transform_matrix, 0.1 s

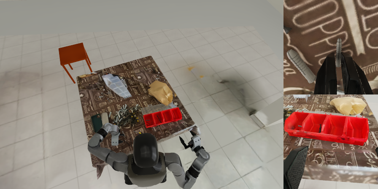R 166 -281 156, 89 37 -29, 37 -93 -4, 82. L 222 203 13, 0 0 -100, 4 100 0, 5. Camera -95 29 1126, 53 -3 -85, -6 -100 0
right matrix: 0.280 0.370 0.886 0.166 0.067 -0.928 0.367 -0.281 0.958 -0.043 -0.285 0.156; gripper: 0.082
left matrix: -0.999 0.036 0.000 0.222 0.036 0.999 0.000 0.203 0.000 0.000 -1.000 0.013; gripper: 0.005

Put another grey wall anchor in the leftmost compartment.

right matrix: 0.279 0.372 0.885 0.166 0.067 -0.927 0.368 -0.281 0.958 -0.043 -0.284 0.156
left matrix: -0.999 0.038 -0.003 0.221 0.038 0.999 0.001 0.202 0.003 0.001 -1.000 0.037; gripper: 0.000
